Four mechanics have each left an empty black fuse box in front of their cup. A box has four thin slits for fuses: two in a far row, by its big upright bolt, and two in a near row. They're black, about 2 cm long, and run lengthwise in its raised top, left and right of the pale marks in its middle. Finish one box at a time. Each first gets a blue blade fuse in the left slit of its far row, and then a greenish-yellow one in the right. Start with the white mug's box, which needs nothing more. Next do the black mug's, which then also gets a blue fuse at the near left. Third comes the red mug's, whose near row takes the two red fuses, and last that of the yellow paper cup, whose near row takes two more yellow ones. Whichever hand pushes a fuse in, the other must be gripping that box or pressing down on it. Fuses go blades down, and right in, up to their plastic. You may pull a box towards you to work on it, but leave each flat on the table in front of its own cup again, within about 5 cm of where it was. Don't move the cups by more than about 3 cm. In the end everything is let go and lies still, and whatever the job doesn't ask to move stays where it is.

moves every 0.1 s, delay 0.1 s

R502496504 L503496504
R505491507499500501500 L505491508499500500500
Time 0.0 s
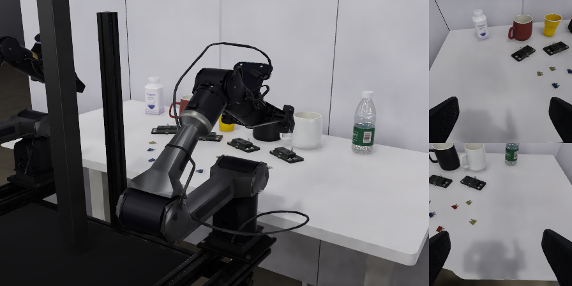C519 R524579516547553571584499446099 L398576604545553572581509442100

R511480522497499503500 L516480521497501501500
R517468536496497503500 L526469532496502501500
R506464554496486503500 L547469526495513500500
R492466566497475503500 L563472516495524500500
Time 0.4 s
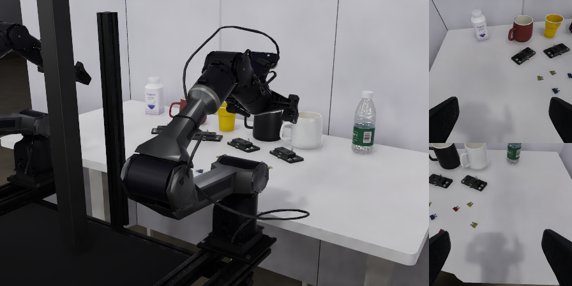C519 R528573525541560569586499449099 L405570612545558568579508440100

R470475569498466503500 L574480496496533499500
R455480567498462503500 L578484482496536499500
R443486561498463502500 L576488469497534499500
R437489557498466502500 L573491464497531500500
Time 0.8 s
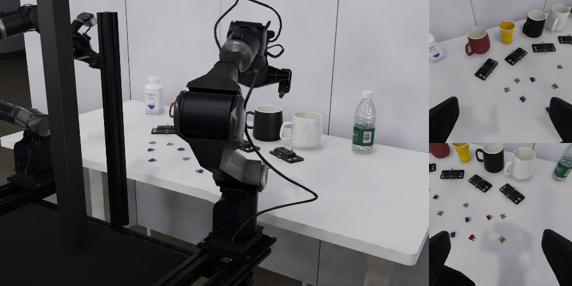C519 R515567546507565576599503489099 L429565607568562540548504412100

R446493549499475502500 L563494469498524500500
R456496543499482501500 L555496475498519501500
R472497533499490500500 L540498485498511500500
R483497526500494500500 L529499491498506500500
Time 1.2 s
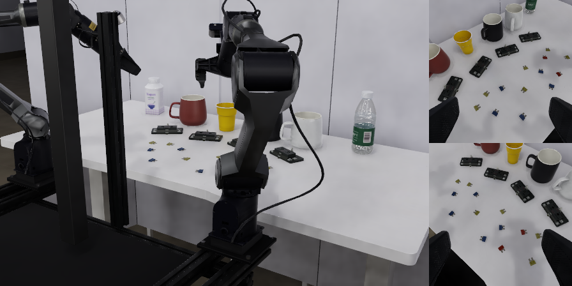C519 R500567560487568572599504513099 L446564599573565522527503404100

R492496516 L517499496499503499500
R497496510 L511498497
R498495507 L507497498
R498495506 L505497498
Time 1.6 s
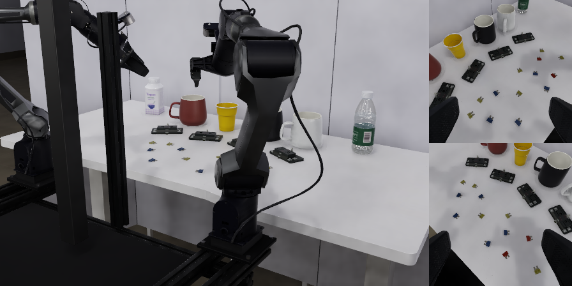C519 R498567563486568572599504515099 L449565599573565521525503403100

R498495506 L505497499
R498496505 L505497499
R499496505 L505497499
R499496505 L504497499
R499496505 L504497499
R498496505 L504498499
R498496505 L503499499
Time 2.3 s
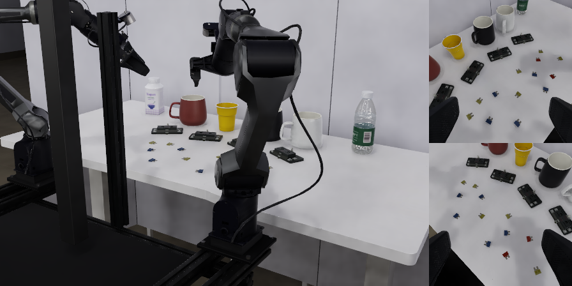C519 R498567563486568572599504515099 L450564598574565520524503403100

R499496505 L503499499
R499497504 L503499499
R499497504 L503499499
R499497504 L503499499
R499497503 L502499500
R499497503
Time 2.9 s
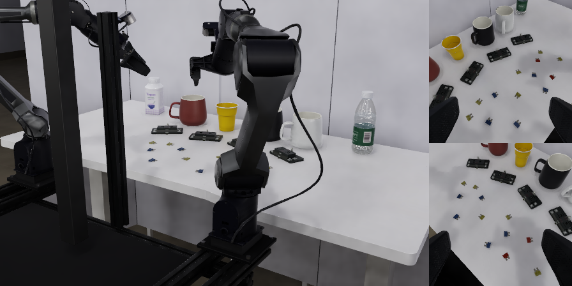C519 R498567563486568572599504515099 L450564598574564520524503403100

R499497503
R499497503
R499497503
R499497503
R499498502
hold
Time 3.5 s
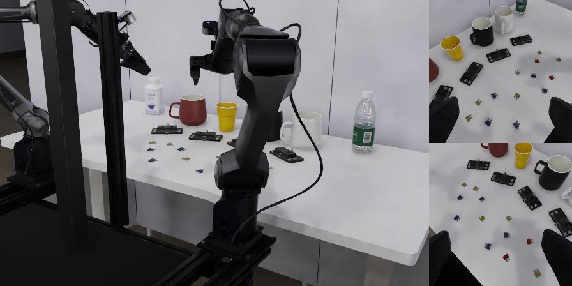C519 R498566564486567573599504515099 L450564598574564520524502403100

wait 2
R506493504502503500500 L501495498496498498500
R513486507503506501500 L501490496493496495500
R534491516499511501500 L502501494478487495500
R554500523493516502500 L502514493464478496500
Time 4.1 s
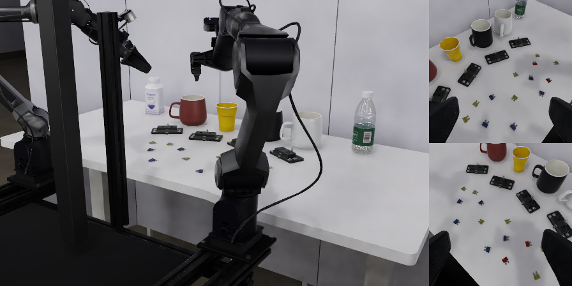C519 R502562566490565575599505509099 L451562597576563518527494404100

R561524526484514506489 L501526493455471498500
R560542524478510510489 L500536493451468501500
R555557521477505517470 L500541493451467504488
R551563520479502522474 L500543493451467505488
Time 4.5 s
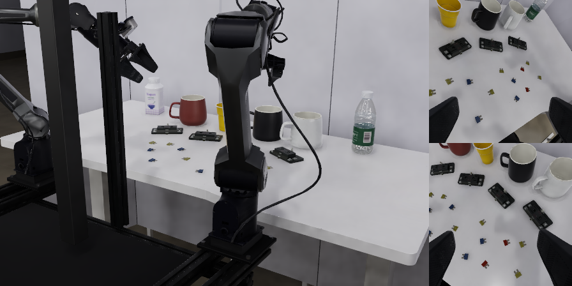C519 R523574576494579561599514491077 L452571595572569508555451433095

R547564519485500525460 L500543494453466507477
R545564520490499528469 L499544494453465508482
R544564520496499528460 L499544494454464510473
R544562520500500528473 L499545493455463512481
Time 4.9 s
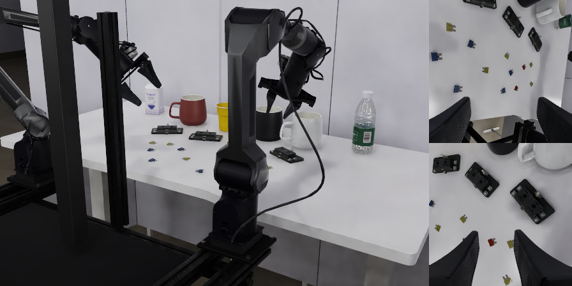C519 R541597584472582549590540485023 L453585594564577496576436491063

R537552517502500522476 L499545493456463514475
R531541515503501516487 L498545493457463515484
R520524511503500509500 L498547493458462517483
R513513507502500506500 L498548492459462519490
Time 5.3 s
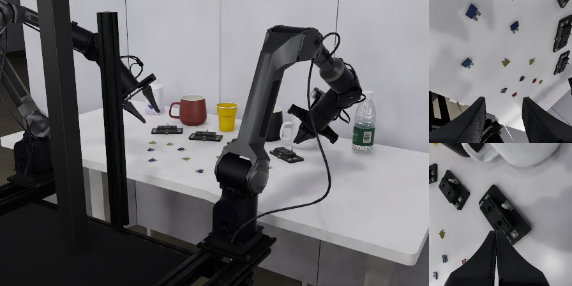C519 R553615589458575551580557482000 L454599592555582483576458549035

R505508503503500504500 L497543492465467518494
R501507500505500504500 L497538492471472517500
R498507498505500504500 L496530492480481513500
R498508497504501504500 L496523493486489510500
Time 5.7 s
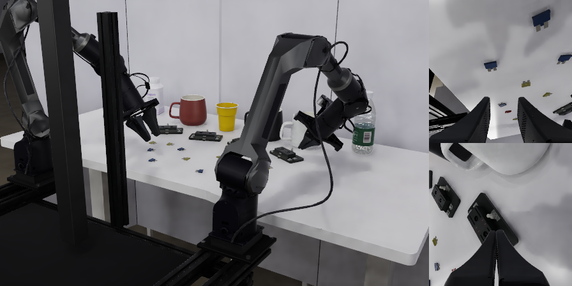C519 R555618591457572554579559484000 L454612591547584472559493580029

R498506496503500503500 L496518494492494507500
R497503496502500503500 L496516494496497504500
R497500496 L496514495499498503500
R497500496 L495513496
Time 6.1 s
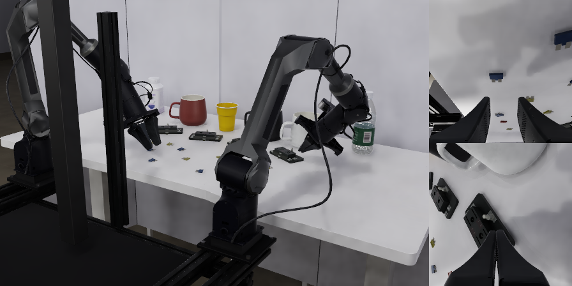C519 R555619591456570556578560485000 L455616591546584472554499584029

R497500496 L495509494
R497500496 L494506493
R497500496 L494504492
R497499496 L494504493
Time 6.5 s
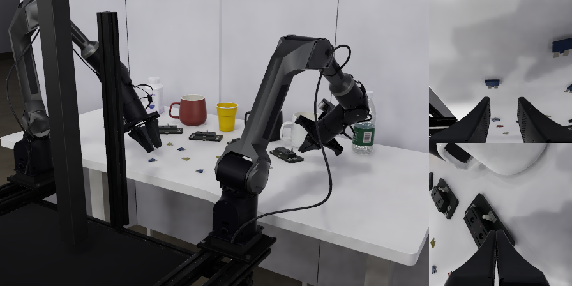C519 R555619591456570556578561485000 L455618591546585473553498585029

R497499496 L494503493
R497499496 L494503493
R497499496 L494503493
R497499496 L494503493
R497499496 L494503493
R496499497 L495503494
R497498498 L497502495
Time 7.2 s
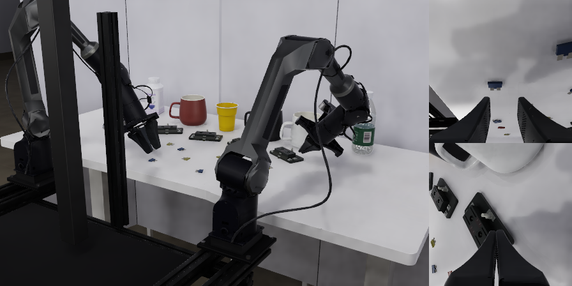C519 R555620590456570557577561485000 L454619591545585473553499585029

R497498499 L498500496
R497498499 L499500497
R497498499 L499500497
R497498499 L499500497
R497498499 L499500497
R497497499 L499500497
R498497500 L499500497
R499498500 L499500498
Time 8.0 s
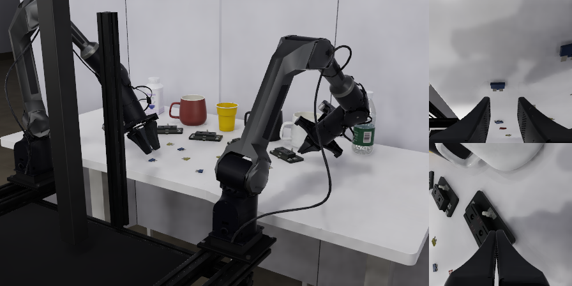C519 R555620590455569556577562485000 L454619590544585472554500584029

R499498500
R500498500
R500498500
R500498500
R500498500
R500498500
R500498500
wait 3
L500505497500500501500
L501509495499500502500
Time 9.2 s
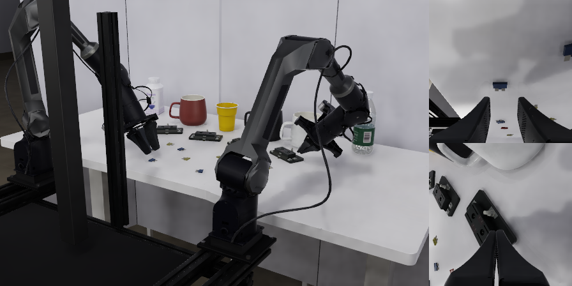C519 R554620590455569556577562485000 L454619590544585471554501584029

L501511496500500503500
L502511499
L499511501501500503500
L497512501501500503500
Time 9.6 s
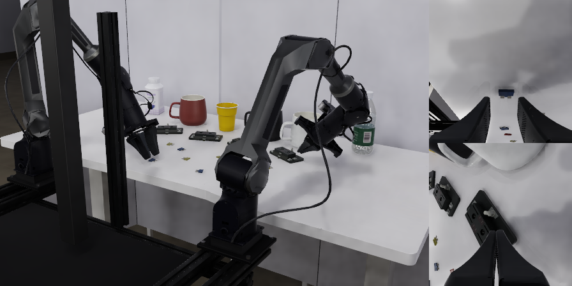C519 R554619590455569556577562485000 L453623588541586470554504584029

L499507501
L501502502502500500500
L502500502
L502501502
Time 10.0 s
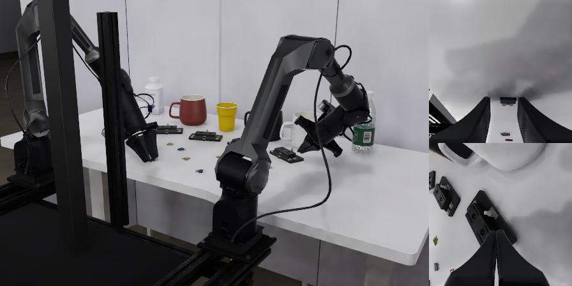C519 R554619590455569556577562485000 L453624588539587470555504584029

L502501502
L502501502
L502501502
L502500502
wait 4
L502501502501499499500
L502501504502498499500
L502501503
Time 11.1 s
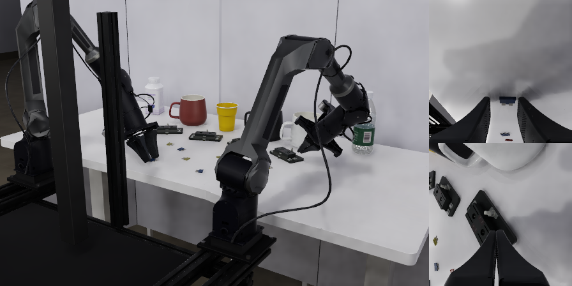C519 R554619590455569556577562485000 L453624588540587471554503584029

hold
hold
hold
hold
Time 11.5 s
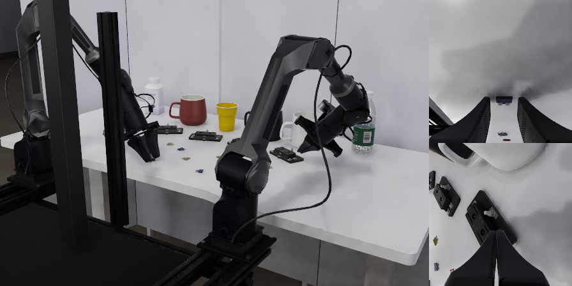C519 R554619590455569556577562485000 L454624588541587472554502584029

hold
R500504499 L499502500500500501491
R500508499499500501500 L498502500500500501491
R500511499 L499502500500500501475
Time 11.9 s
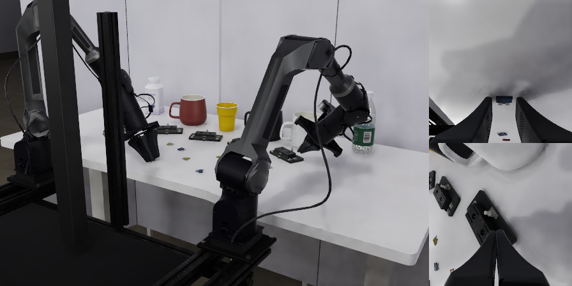C519 R554619590455569557577562486000 L454624588541587472554502584021

R500513499 L499501501500500500479
R500515498 L499501501500500500485
R500515498498500501500 L500501501500500500485
R500516497497501501500 L500491501500500500485
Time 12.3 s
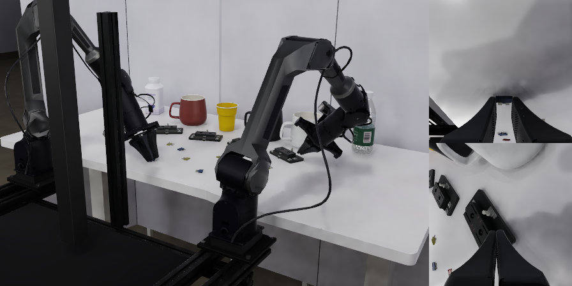C519 R554621590454569556577562487000 L454624588541587472554502584016

R500517496496501501500 L500482501
R500521494495501501500 L508478502502502498490
R499525492494500501500 L518475503503504495490
R499527491493500500500 L540470504513518491490
